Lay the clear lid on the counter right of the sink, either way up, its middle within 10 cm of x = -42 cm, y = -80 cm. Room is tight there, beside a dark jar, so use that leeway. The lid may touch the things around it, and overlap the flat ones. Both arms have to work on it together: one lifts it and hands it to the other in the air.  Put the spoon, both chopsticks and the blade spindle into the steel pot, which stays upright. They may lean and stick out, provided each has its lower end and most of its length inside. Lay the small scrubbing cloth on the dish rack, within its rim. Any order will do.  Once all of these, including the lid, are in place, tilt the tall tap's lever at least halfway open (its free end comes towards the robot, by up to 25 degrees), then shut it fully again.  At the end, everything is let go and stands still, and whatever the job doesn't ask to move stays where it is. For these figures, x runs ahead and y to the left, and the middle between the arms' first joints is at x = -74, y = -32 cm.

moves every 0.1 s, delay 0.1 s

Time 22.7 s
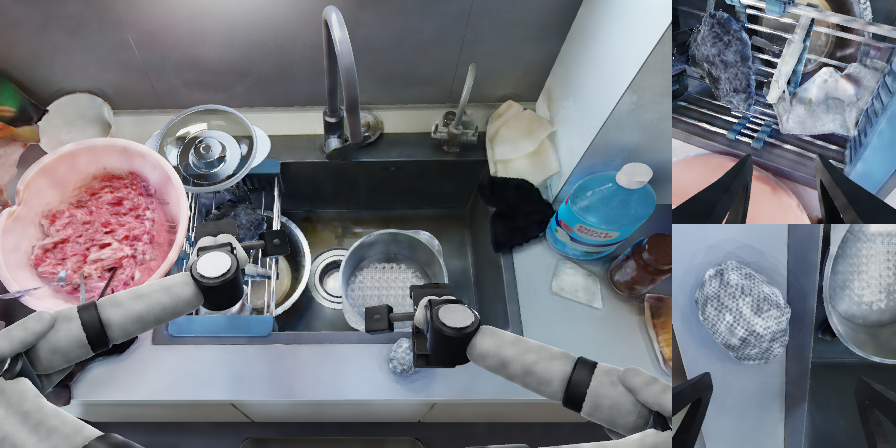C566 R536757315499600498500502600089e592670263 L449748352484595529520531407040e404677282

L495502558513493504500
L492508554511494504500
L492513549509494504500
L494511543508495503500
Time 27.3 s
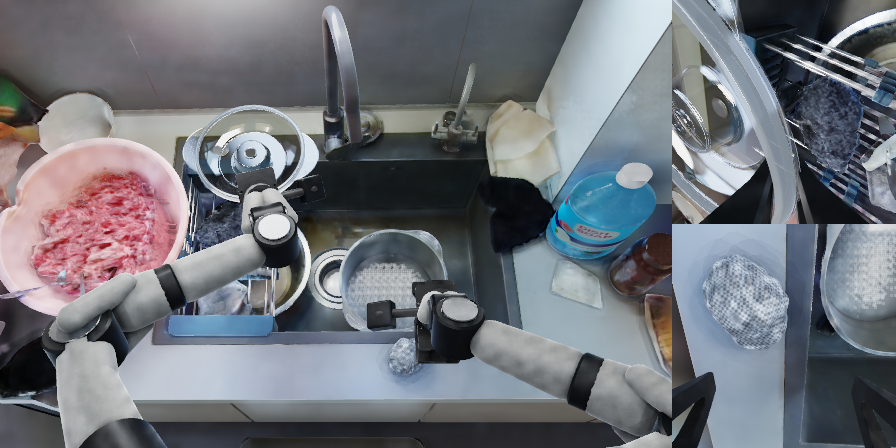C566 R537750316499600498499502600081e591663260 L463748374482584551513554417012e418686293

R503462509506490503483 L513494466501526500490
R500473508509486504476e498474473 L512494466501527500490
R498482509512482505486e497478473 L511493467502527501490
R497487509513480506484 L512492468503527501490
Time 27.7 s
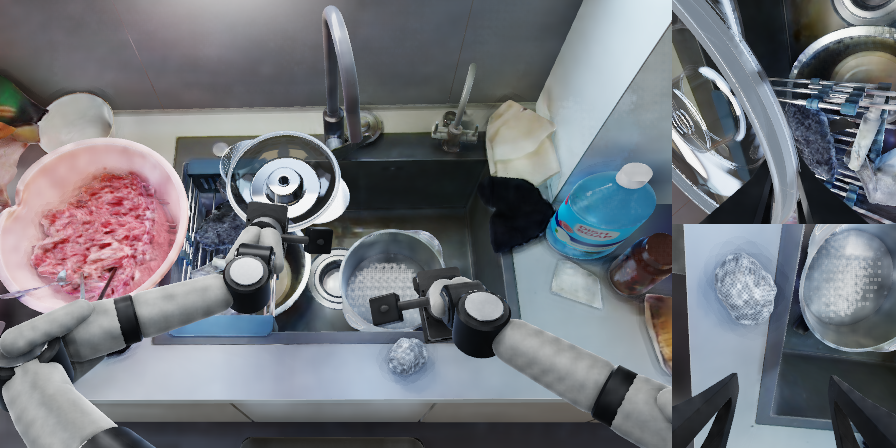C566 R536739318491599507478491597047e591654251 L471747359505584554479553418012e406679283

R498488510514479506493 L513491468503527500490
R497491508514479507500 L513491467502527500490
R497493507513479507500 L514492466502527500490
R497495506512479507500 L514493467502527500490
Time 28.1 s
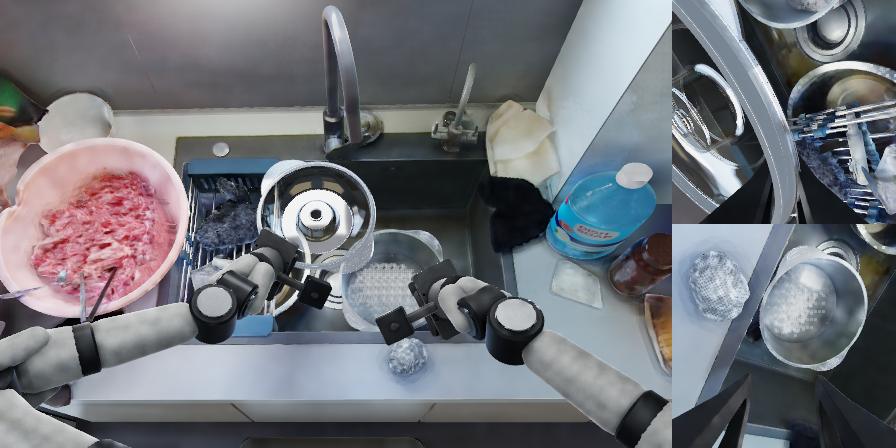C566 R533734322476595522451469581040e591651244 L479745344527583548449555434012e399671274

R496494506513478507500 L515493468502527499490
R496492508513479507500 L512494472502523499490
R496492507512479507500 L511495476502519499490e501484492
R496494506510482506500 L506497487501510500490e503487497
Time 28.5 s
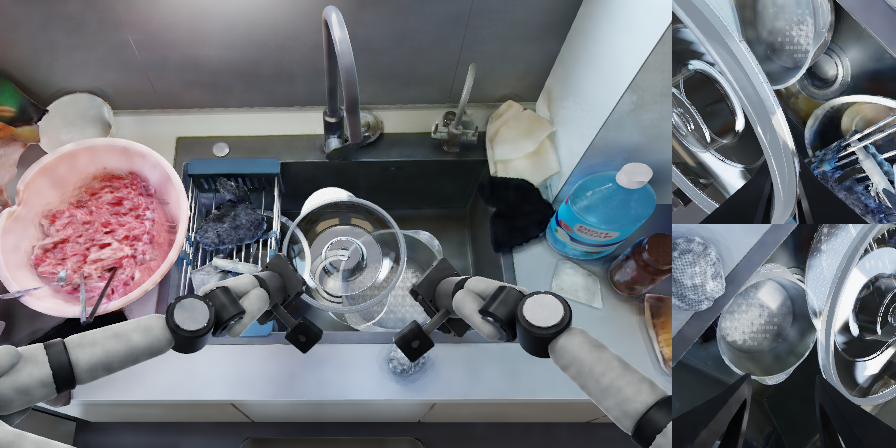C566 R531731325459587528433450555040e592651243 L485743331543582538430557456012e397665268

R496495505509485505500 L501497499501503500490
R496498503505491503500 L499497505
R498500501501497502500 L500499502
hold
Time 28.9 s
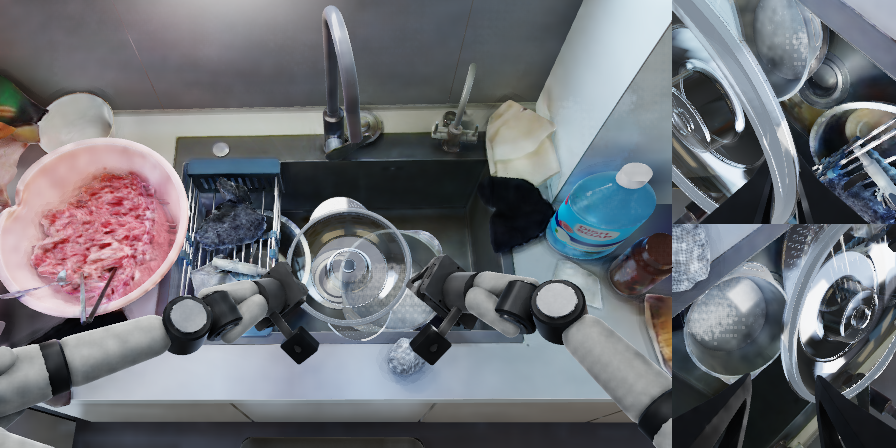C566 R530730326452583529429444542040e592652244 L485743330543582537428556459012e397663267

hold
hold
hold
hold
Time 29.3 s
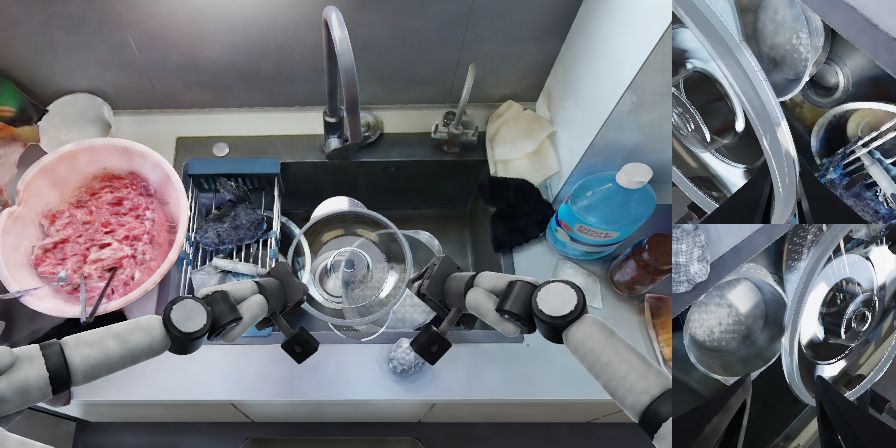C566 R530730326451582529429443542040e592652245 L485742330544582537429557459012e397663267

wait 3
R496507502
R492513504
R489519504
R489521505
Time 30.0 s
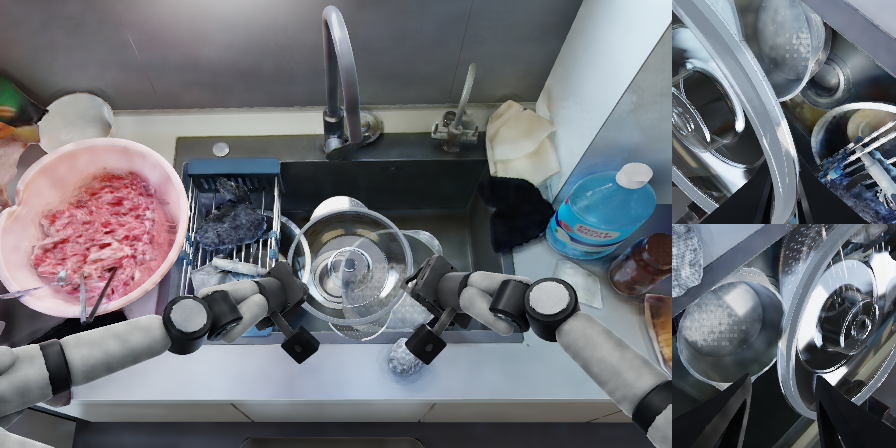C566 R527733328450582529429443540040e593655248 L485742330544582537429557459012e397663267

R490522505
R490521503
R492516502
R495512502
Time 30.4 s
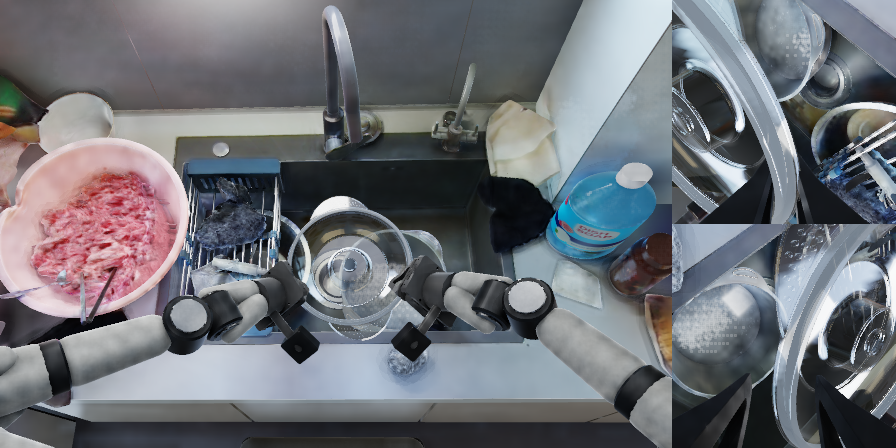C566 R523740329450582529429442540040e593658253 L485742330544582537429557459012e397663267

R499507501
R501504500
R501502500500501499460
R501502500500501499460
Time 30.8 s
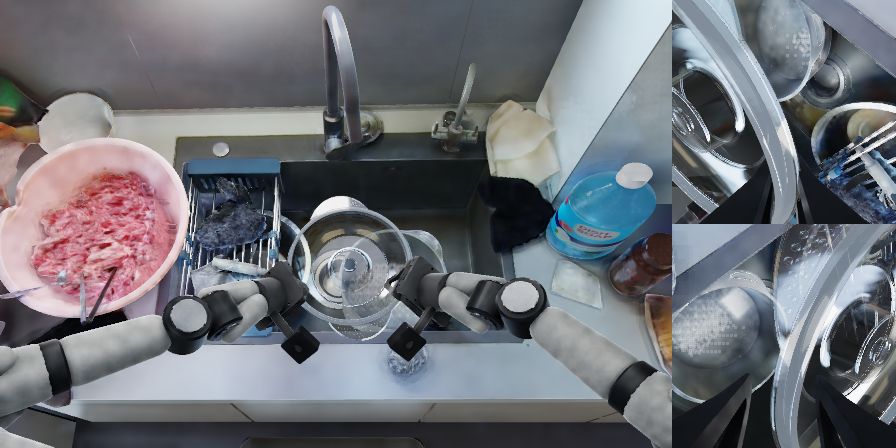C566 R522741330450582529429442541026e593660254 L485742330544582537429557459012e397663267

R501503499500501499475
R501503499500500499487
R501502499500500499487
R501501499500500500487
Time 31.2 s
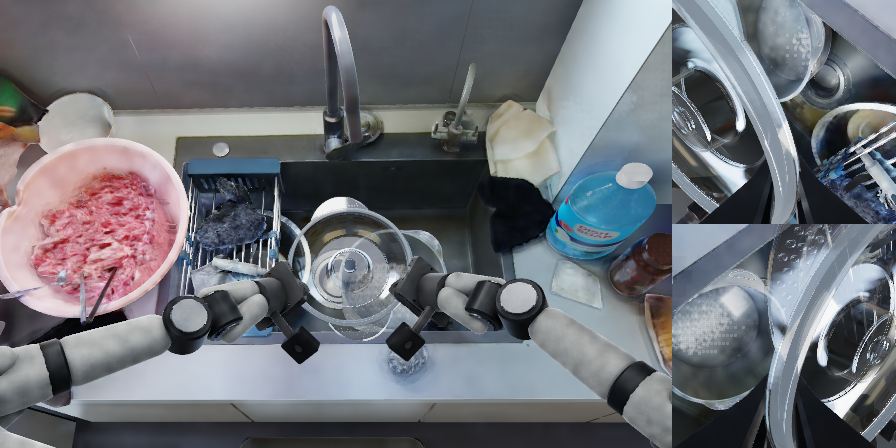C566 R522741330450582529429442540014e593660255 L485742330544582537429557459012e397663267

hold
R501501499
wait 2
L500500500500500500529
L500500500500500500529
L499501500500500501523
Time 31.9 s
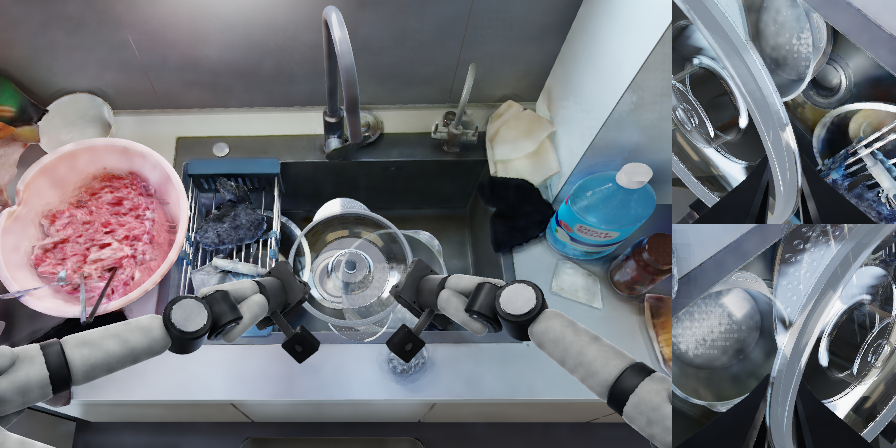C566 R523743329451582528429443541013e593660254 L485741331544581538429558460035e397663267

R499496503 L499503498499500501505
R499496503 L499503498
R499497503 L500502498
R500498502 L500502498
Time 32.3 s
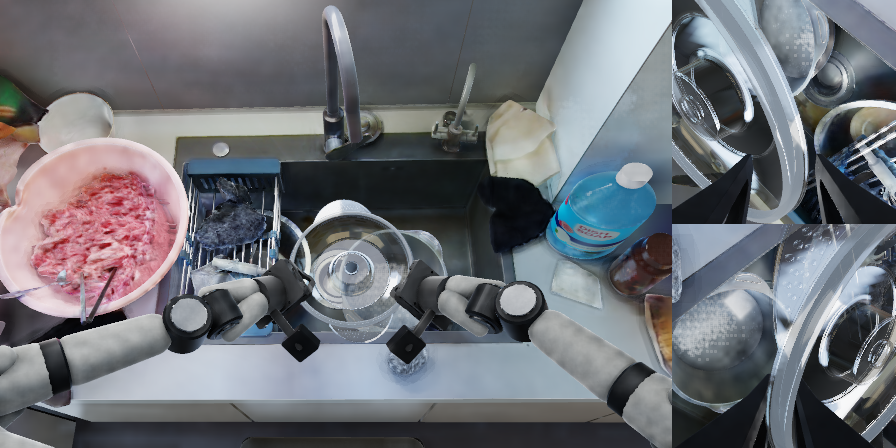C566 R523742329451582528429443541013e593660254 L485741331544581538429558459039e397662266

L495493495499500500496
L490485492
R509500496500504500490 L482482497497497501492
R518501493500507500490 L476485503495494501495
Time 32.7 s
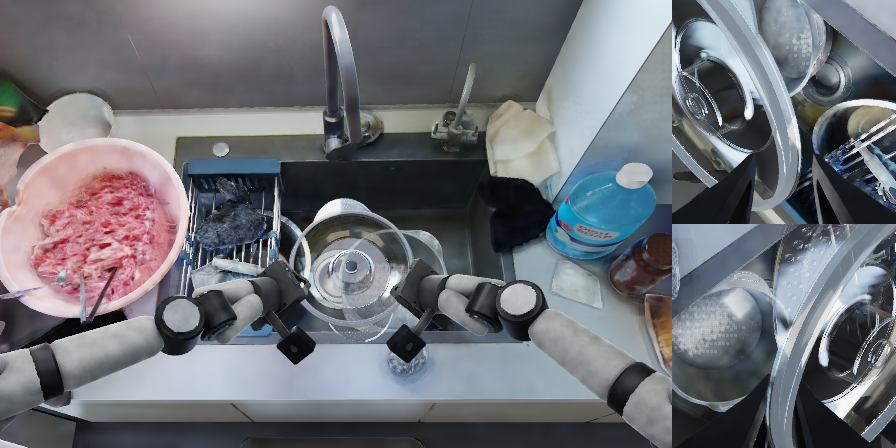C566 R523742329451582529429443541013e593659252 L482738329544582536429556457033e396660263

R535502486500512500490 L472492514491491501500
R546504480500516500490 L468500522487488501500
R556503477500519499490 L464508532484484501500
R559502477500520499490 L465513533481483500500
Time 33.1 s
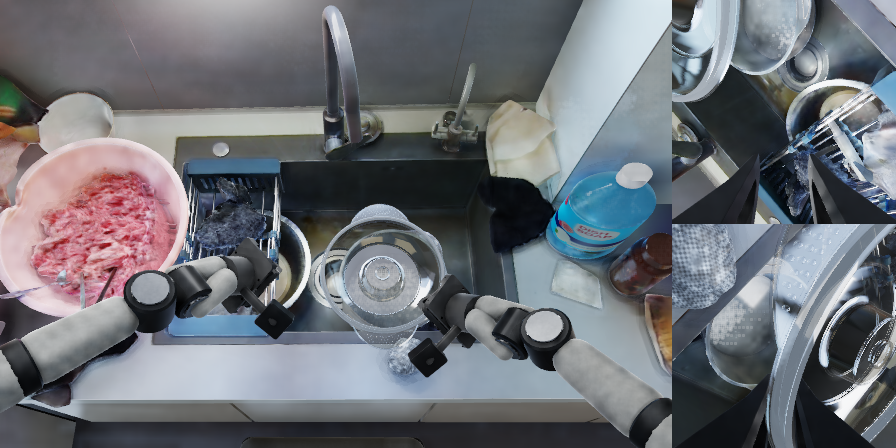C566 R540744322457582538439443555013e592654241 L469736338537588529438547437030e396658262

R560501477501521500490 L468517533480483500500
R560502476501521500490 L469518532481484500500
R560503475500521500490 L477525526481485500500
R561503475500522500490 L482532521482485500500
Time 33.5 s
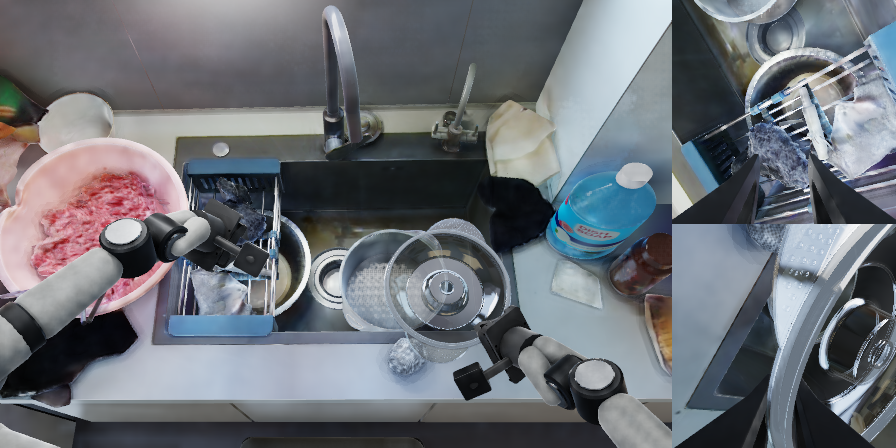C566 R562745312469582548456443569013e589647227 L455742352531594513457526414030e398664271

R561503475500521500490 L492543513482486499500
R560505474500521500490 L498549508483486499500
R554511476500517500490 L502548503485488499500
R547517476499514501490 L505543501487490499500
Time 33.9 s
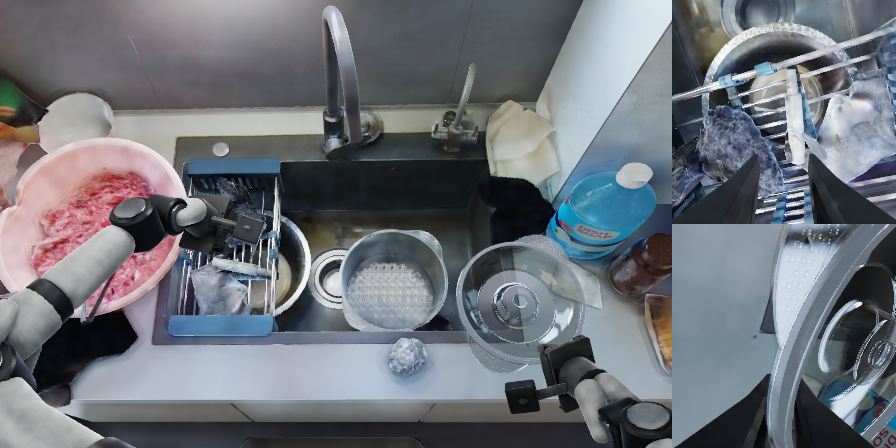C566 R586747304484582555475442578013e586645221 L451759357530595498475506403030e403674280

R539524481499509501490 L505524500493495500500
R533530485499505501490 L505509499
R520532489 L503500499
R513530491
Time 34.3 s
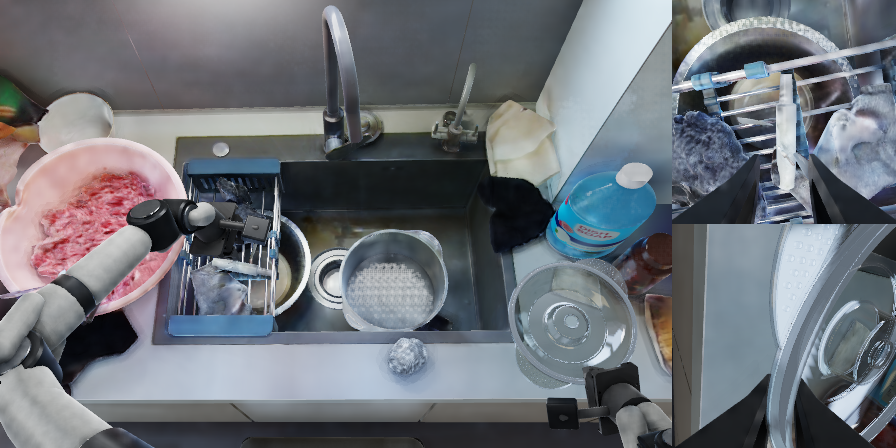C566 R603756298491582556482443580013e588647226 L452766357530595494480500402030e405679284

R506524494
R502520495
R499515497
R498512498
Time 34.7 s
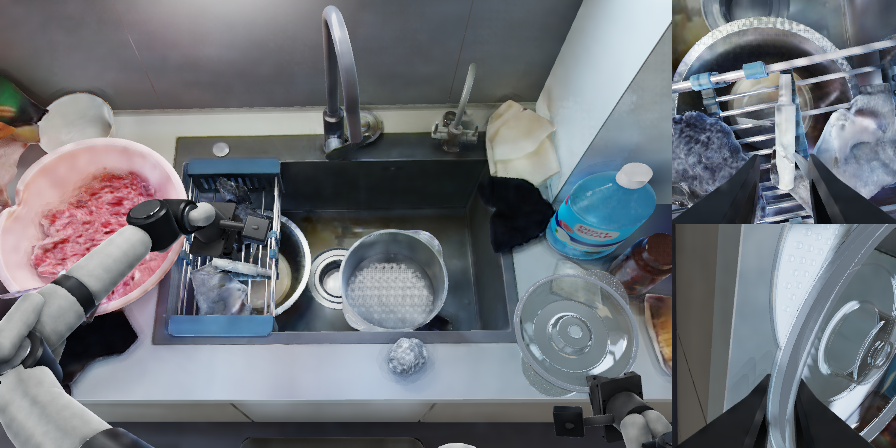C566 R605764297489582556482443580013e591651232 L452766357530595493480499402030e405679284

R498507497
R500504497
R500502497
R500502498
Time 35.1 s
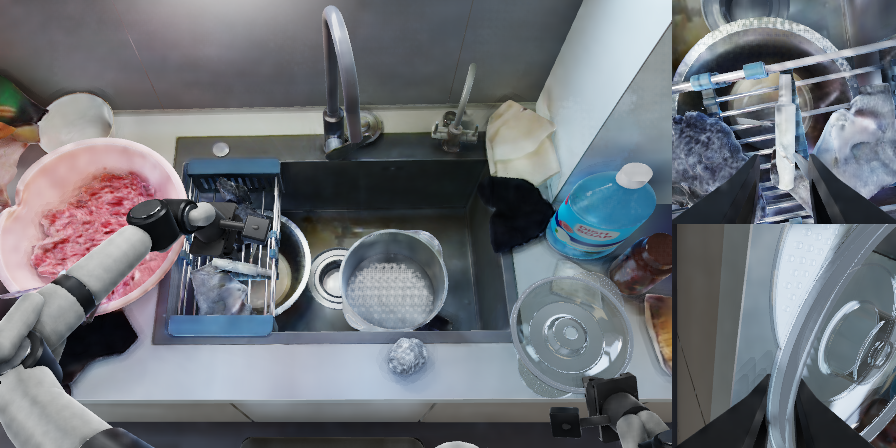C566 R604765297488582556482443580013e592652233 L452766357530595493480499402030e405679284

R500502498
R500502498
R500501498
hold
hold
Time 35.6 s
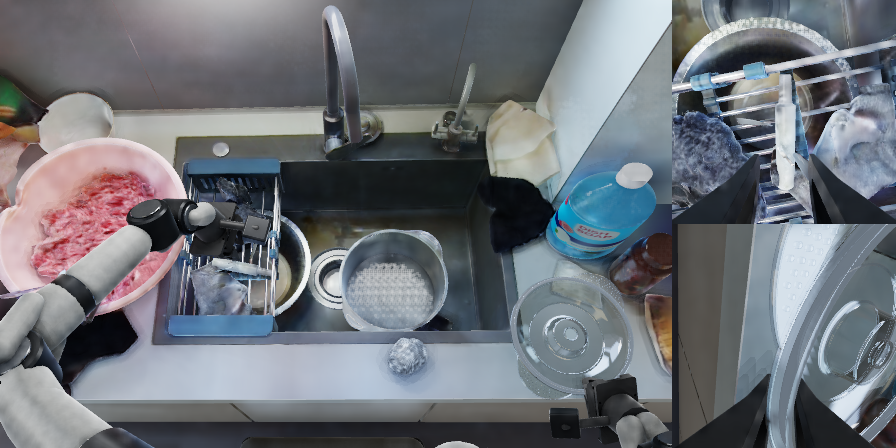C566 R604765297488582556483443581013e592652233 L452766357530595493480499402030e406680284

hold
R501500500501500500522 L503509499
R501500500501500500522 L506518498
R500501499500499500518 L510528497
R499502498 L510533496
R499499496 L511534496
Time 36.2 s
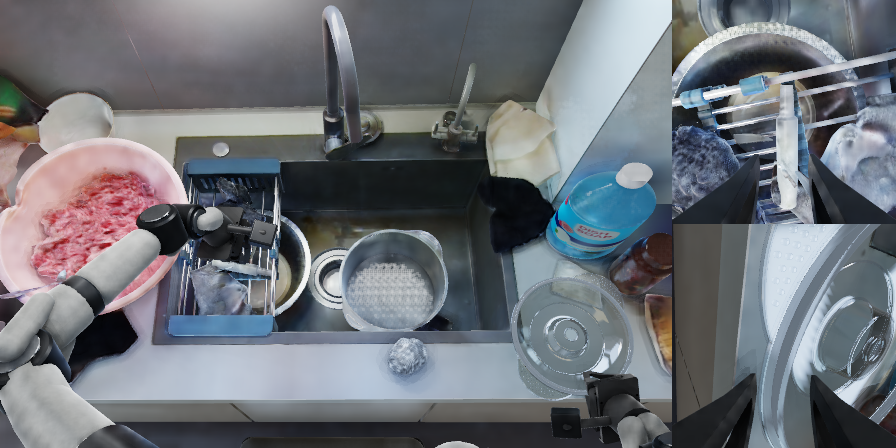C566 R605765297489582557483442580033e591652233 L455773357530595493480500402030e407684286

R499496495 L512535495
R501489491 L510531495500499500500
R502483487 L508527495
R504474486 L505521497
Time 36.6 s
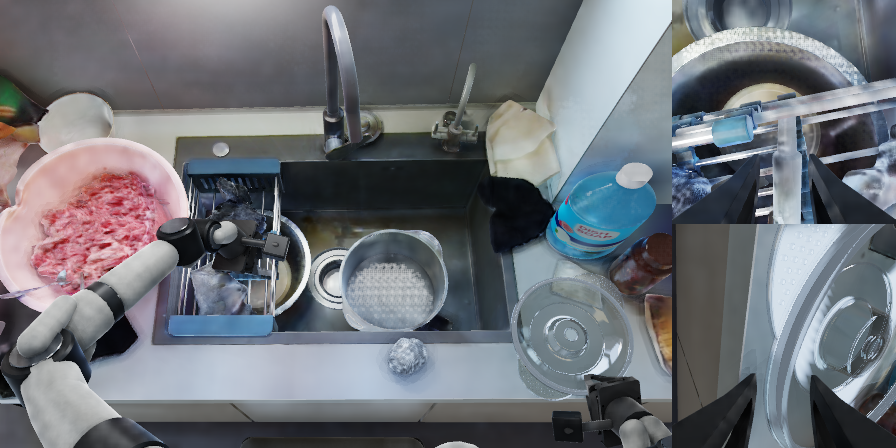C566 R605762294488581557483442580033e590650230 L459784356530595494481500402030e410690288

R505469484 L504516497
R505464486 L502510498
R506462489 L500506499
R504465495 L499504500
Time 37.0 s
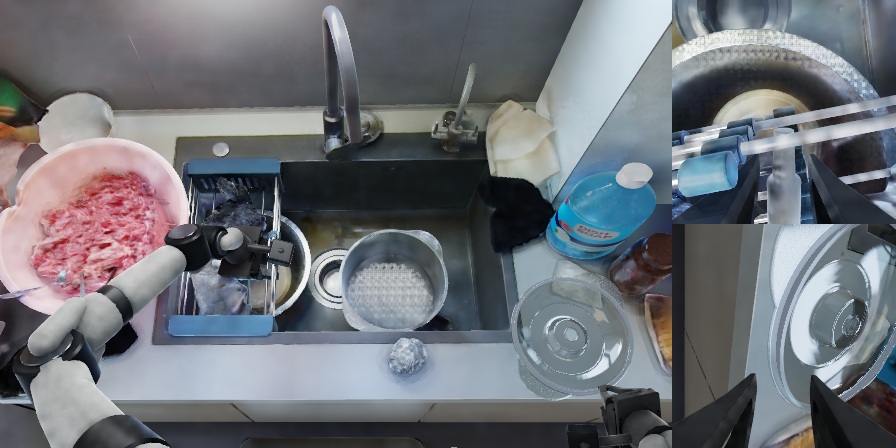C566 R606750288488582556484443581033e585644220 L461787355530595493481499402030e411692288

R504467498e485493472 L499503499
R501481498e491498481 L499503499
R501491500 L499503499
L500503499500500500470
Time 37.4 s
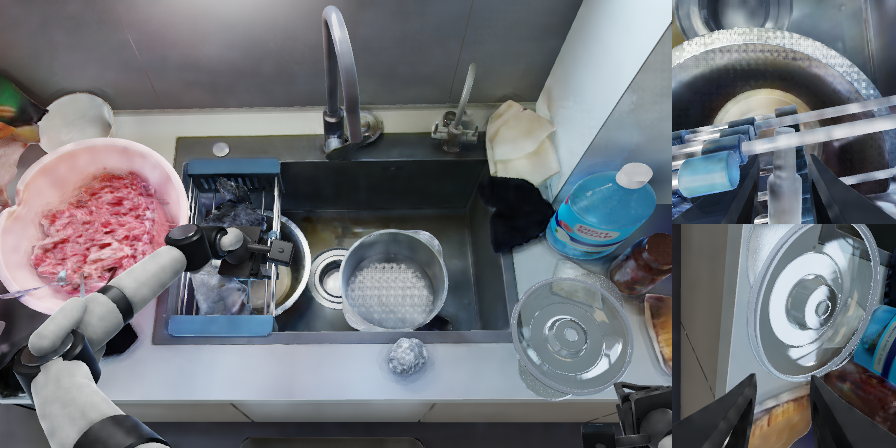C566 R607742289489581557482442579033e581641213 L460787355530595494481500402030e411693288

R499500498 L500502499500500500470
R499500498 L500500499500500500481
L501500499499500500481
L500500500500500500481
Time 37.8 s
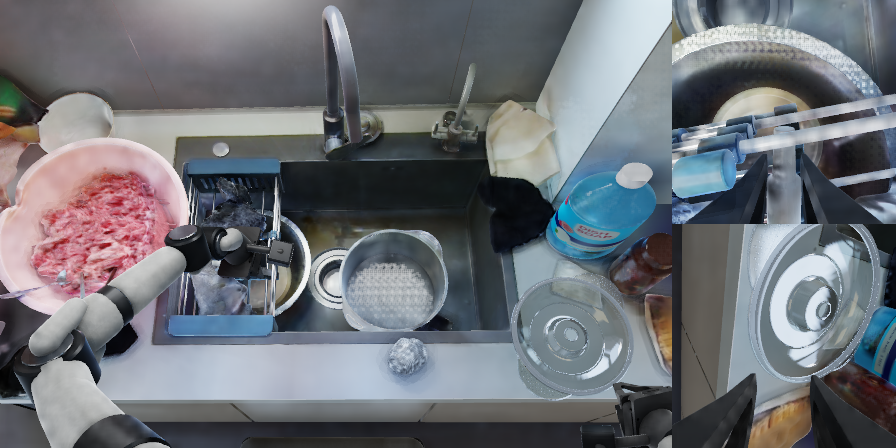C566 R606742288488582557482442580033e581641213 L460788355530595494481500402020e411693288

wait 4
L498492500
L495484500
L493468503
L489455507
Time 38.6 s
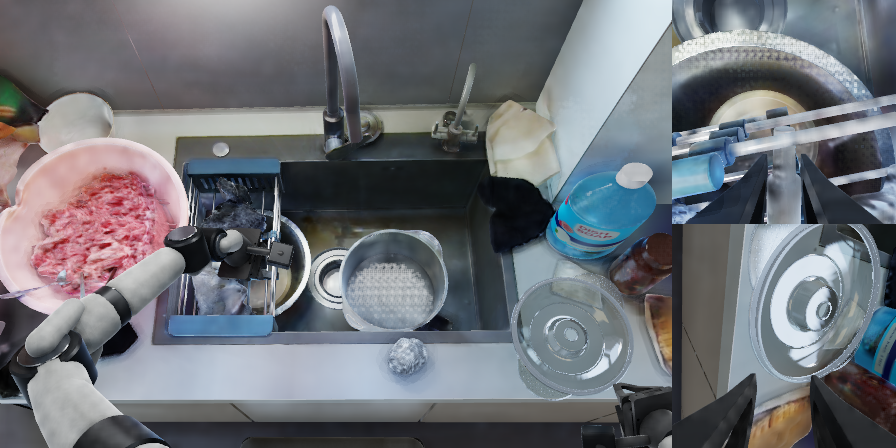C566 R607742288488582557482442580033e581641213 L460784353530595492480499402020e410689287

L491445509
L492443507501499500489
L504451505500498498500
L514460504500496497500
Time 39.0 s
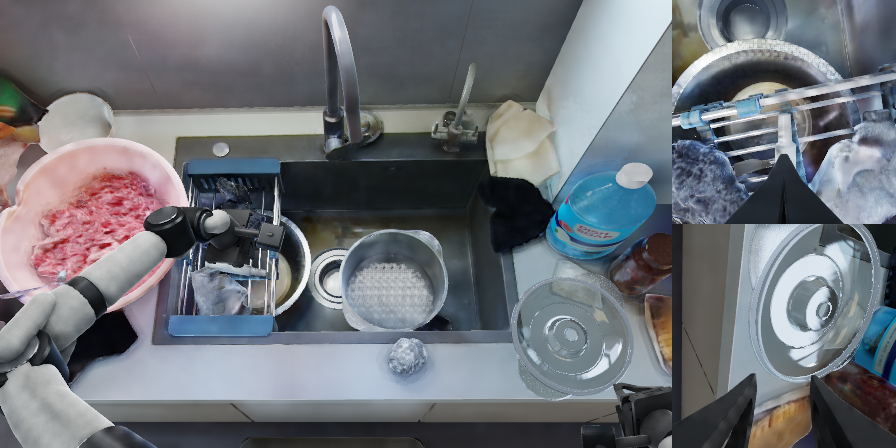C566 R607742288488582557482442580033e581641213 L458764355531595494482499402000e406680285

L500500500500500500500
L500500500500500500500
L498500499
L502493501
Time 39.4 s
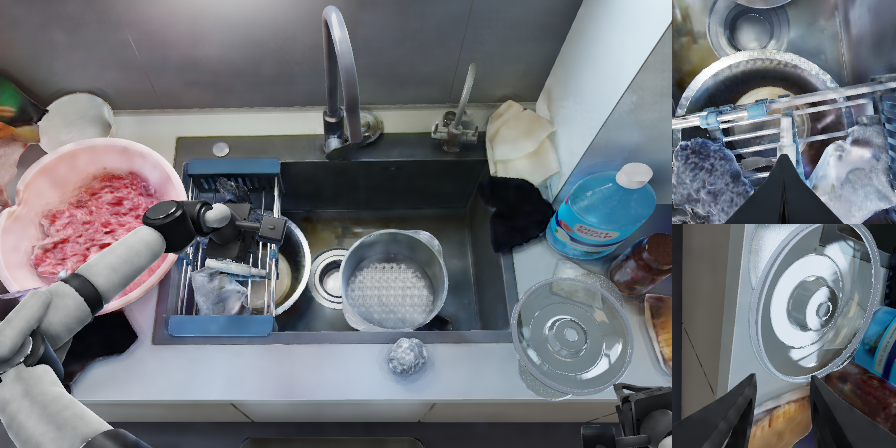C566 R607742288488582557482442580033e581641213 L460763354532595493484498401000e406678285

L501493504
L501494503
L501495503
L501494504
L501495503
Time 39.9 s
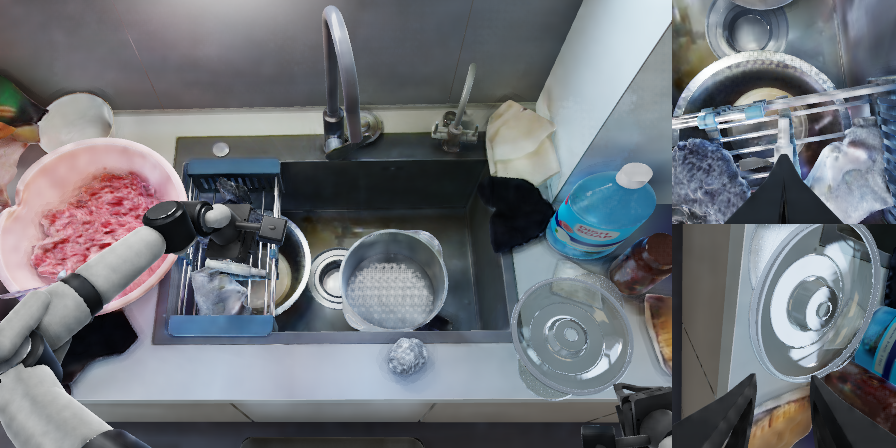C566 R607742288488582557482442580033e581641213 L460762355532594493483499401000e406678284

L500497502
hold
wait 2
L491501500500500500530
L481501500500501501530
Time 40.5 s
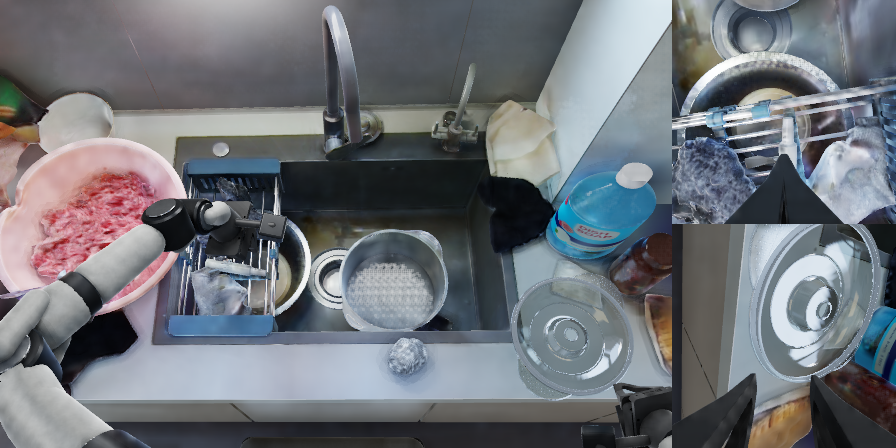C566 R607742288488582557482442580033e581641213 L460761355533594494483499401007e406677284

L477505501500501502523
L477509501500501502505
L483512500
L487515499
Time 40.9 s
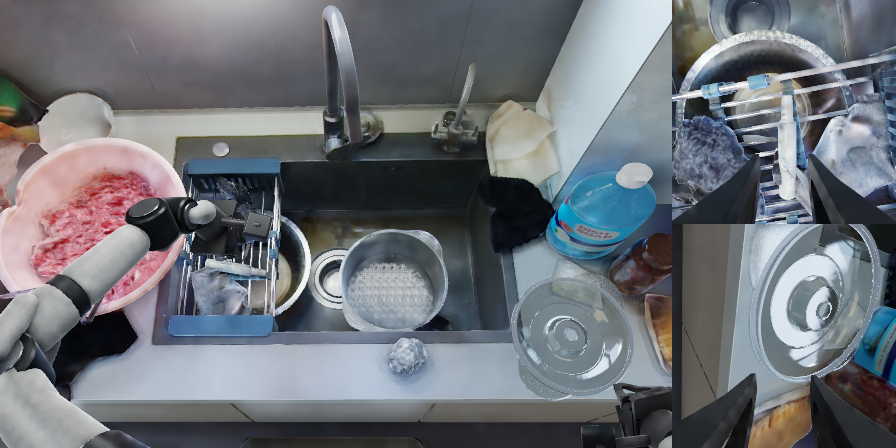C566 R607742288488582557482442580033e581641213 L452762356532595494482500402030e404677283

L492511498
L497507498
L499503500
L499503500
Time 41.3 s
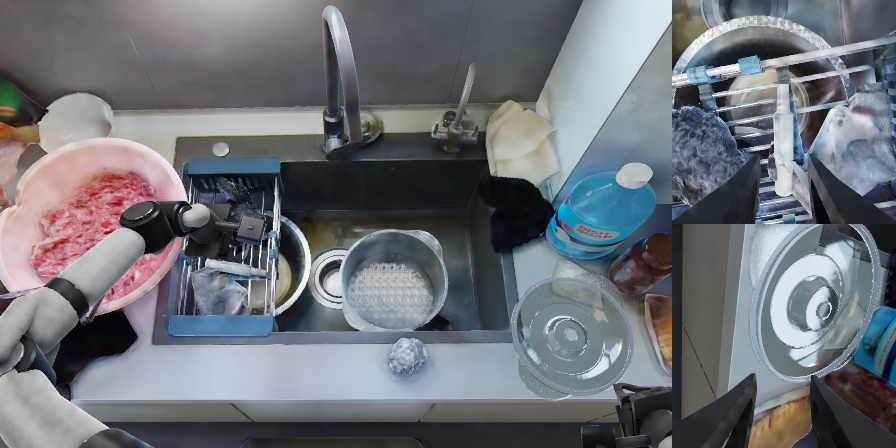C566 R607742288488582557482442580033e581641213 L451765356531595493482499402030e404679283

L499503500
L499503499
L499502500
hold
hold
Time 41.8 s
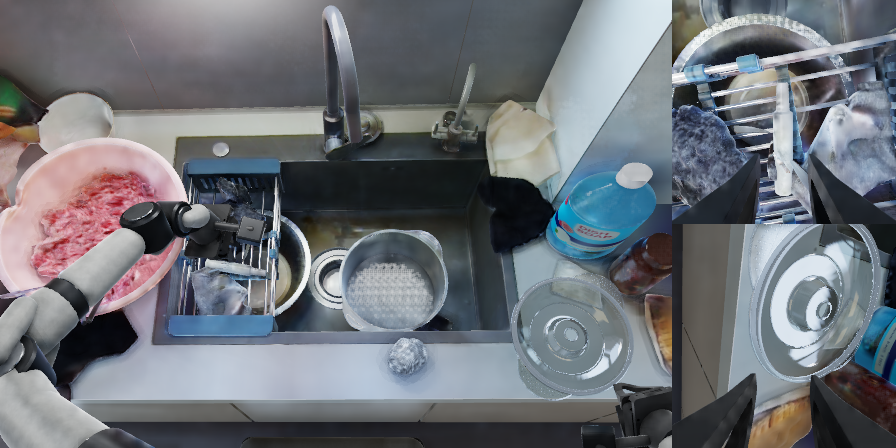C566 R607742288488582557482442580033e581641213 L450765356531595493482499402030e404679283

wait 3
L503508499
L505517499
L509527498500499500500
L512531497
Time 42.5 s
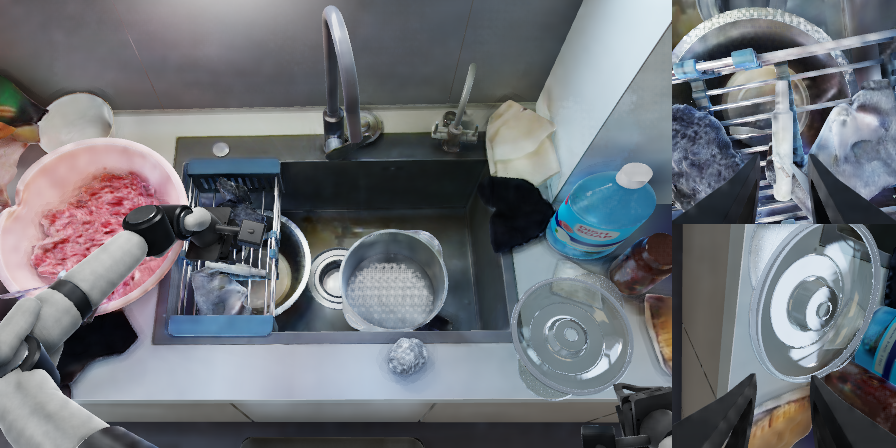C566 R607742288488582557482442580033e581641213 L451771356531595494482499402030e405682284

L513531497
L511532497
L510528497
L510524497
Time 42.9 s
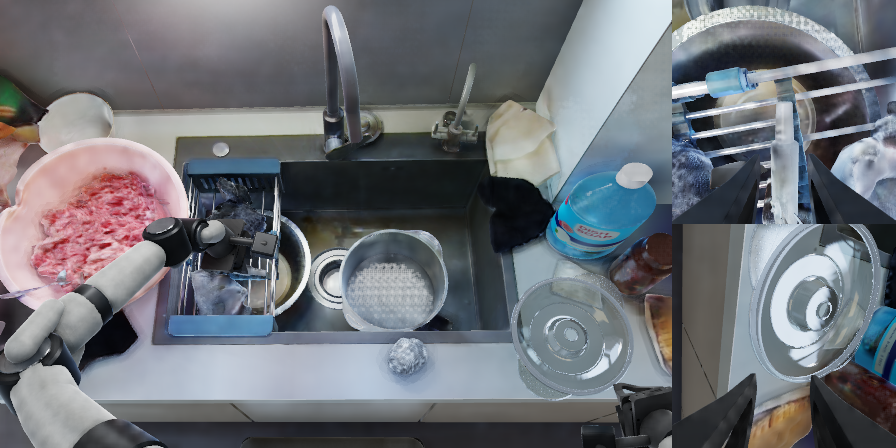C566 R607742288488582557482442580033e581641213 L455783355531595493482499402030e408689286

L508517499
L505513499500499500500
L503506501
L502502501
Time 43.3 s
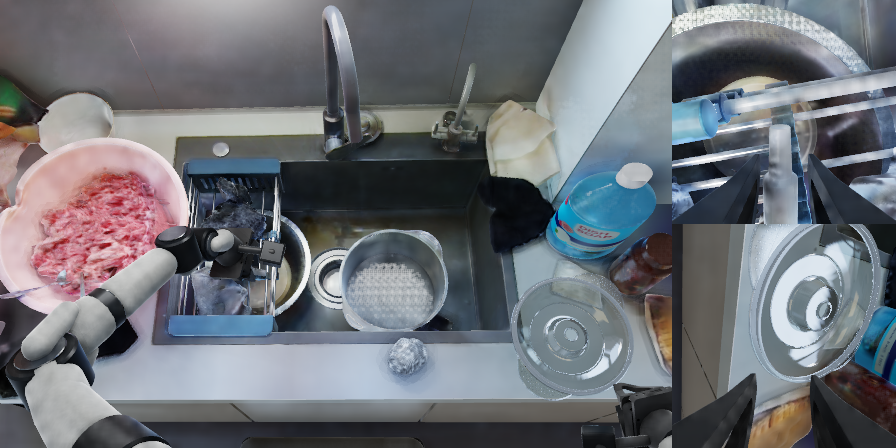C566 R607742288488582557482442580033e581641213 L457788354531595493483499402030e410692287

L501500501501500500470
L501500500500500500470
L500500500500500500480
L500500500500500500481
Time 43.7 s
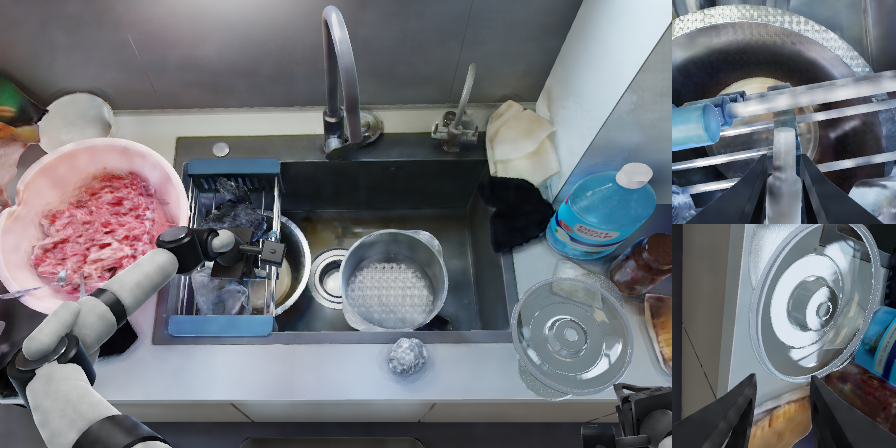C566 R607742288488582557482442580033e581641213 L457788355531595494483499401021e409692287

L500500500500500500480
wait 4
L498492500
L495483500
L492467502
L489454505
L491447505
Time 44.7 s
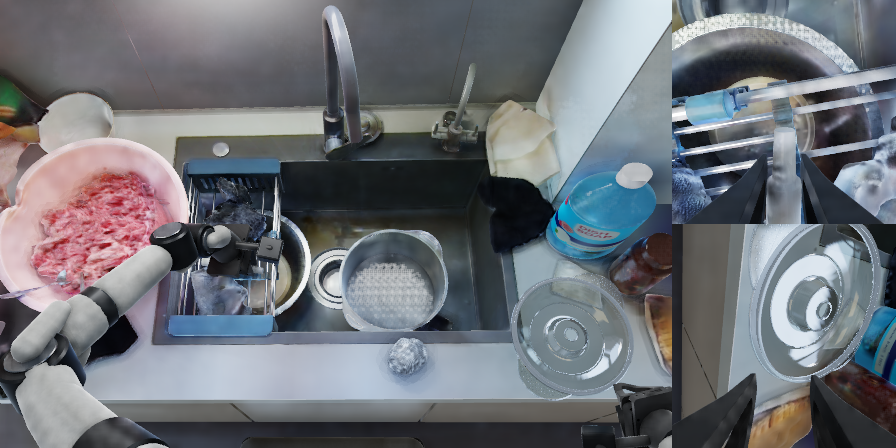C566 R607742288488582557482442580033e581641213 L455778355531595494483499401021e407687285

L494445504
L507453501500498498490
L519462501501496497490
L538480499500495494490
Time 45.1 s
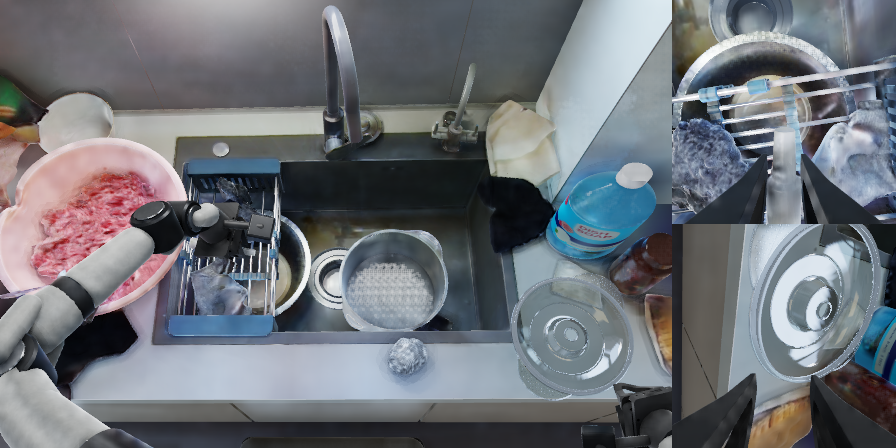C566 R607742288488582557482442580033e581641213 L457760355533594495486499401021e405679284

L553491499500494492490
L564500498500493490490
L569503497500493489490
L568505497500493490490
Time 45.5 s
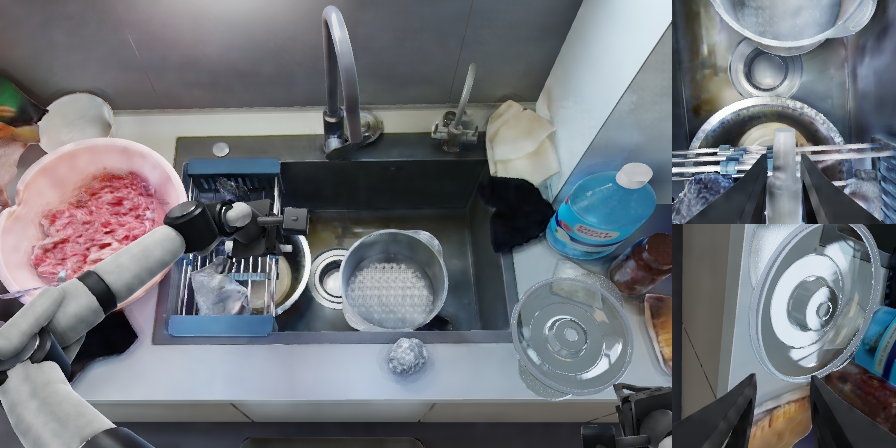C566 R607742288488582557482442580033e581641213 L479759355544590500497501400021e409682288

L567505496500493490490
L568504496500493489490
L568504496500493489490
L566506496500493490490
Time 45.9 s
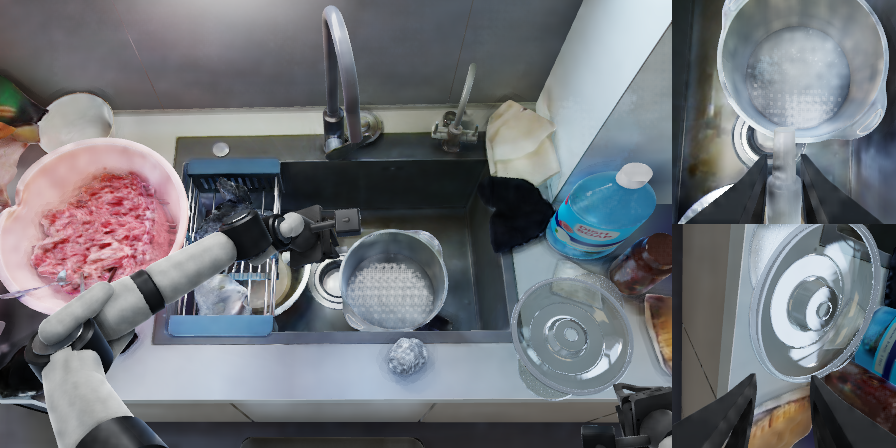C566 R607742288488582556482442580033e581641213 L505762355555583506508502400021e419693293

L563508496499494491490
L557516496499495493490
L555521497499496494490e539535503
L545525497500498496490e536530501
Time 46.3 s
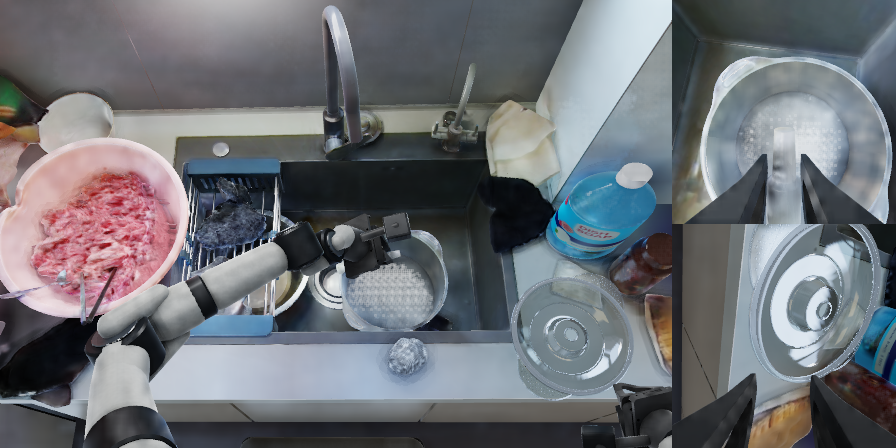C566 R607742288488582556482442580033e581641213 L528768354562578510516500401021e431705296

L536525497
L520514498
L508504499
L503497500
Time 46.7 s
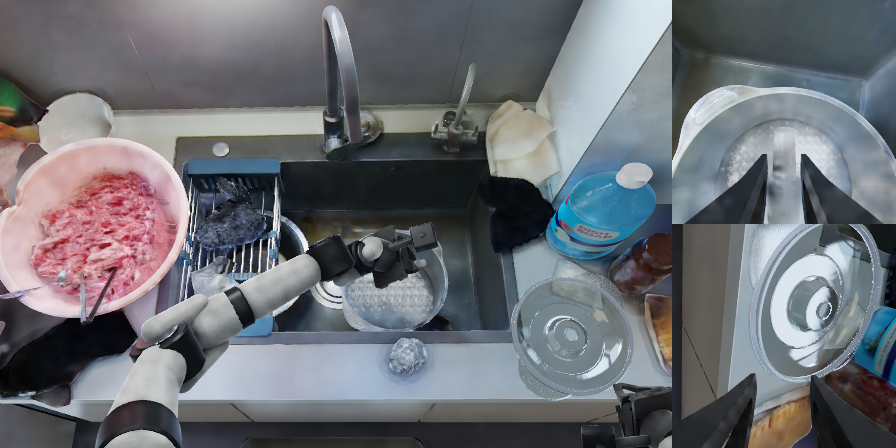C566 R607742288488582556482442580033e581641213 L536775353563577510518498402021e440712296

L502498501
L502498501
L501498501
L501498501
hold
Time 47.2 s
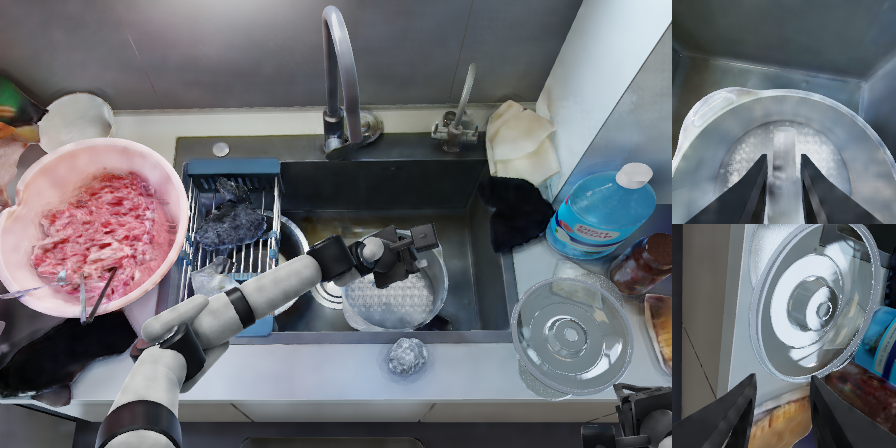C566 R607742288488582556482442580033e581641213 L536775353564576511518499402021e441712296

hold
L500510501
L500521500
L500535497
L501543494
L502543494
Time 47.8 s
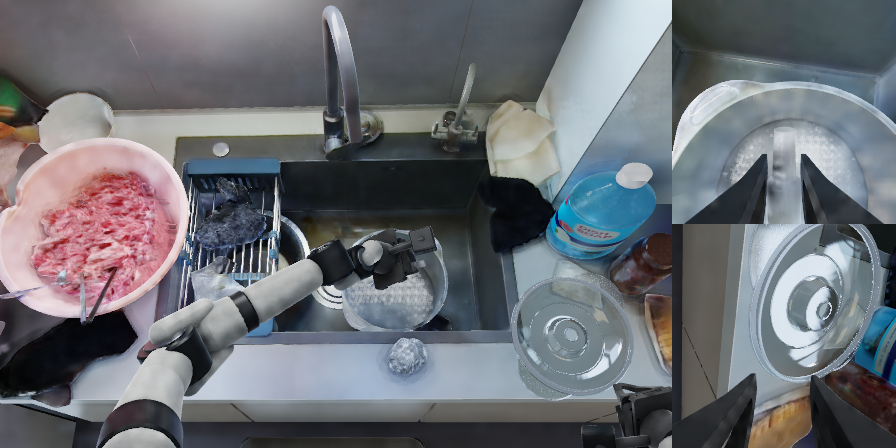C566 R607742288488582556482442580033e581641213 L536785355563576513518501402021e444715295

L503541494
L504537494
L503533495
L503526496
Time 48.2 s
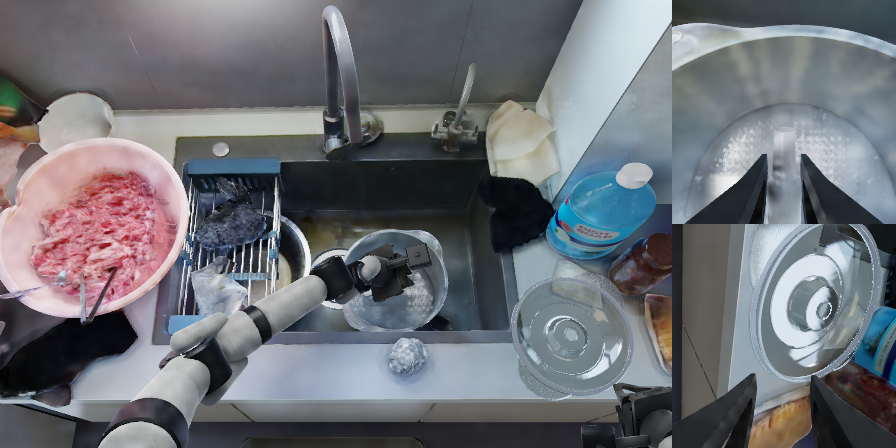C566 R607742288488582556482442580033e581641213 L535801354563577512518501402021e450720293

L503521495
L504515496
L503513496
L503507496
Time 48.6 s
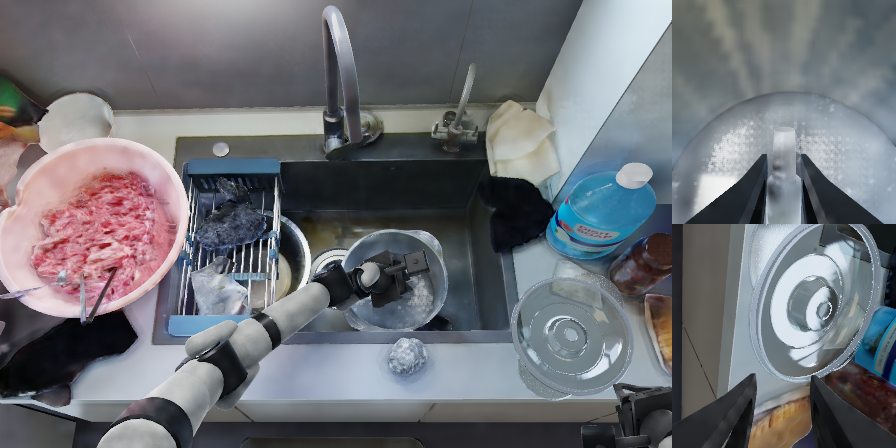C566 R607742288488582556482442580033e581641213 L536807354563577512518501402021e454722293

L502503496
L502502497
L502501497
L502501497
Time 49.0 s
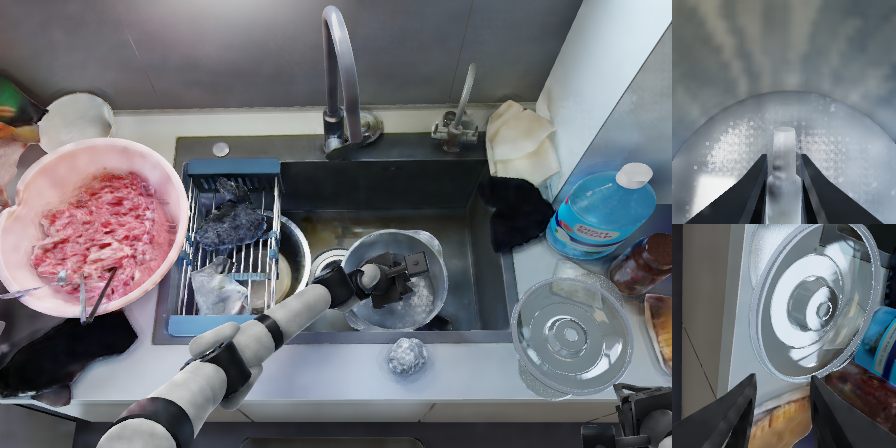C566 R607742288488582556482442580033e581641213 L536808354563577512517501402021e455722292

L500502498
L499502498
hold
hold
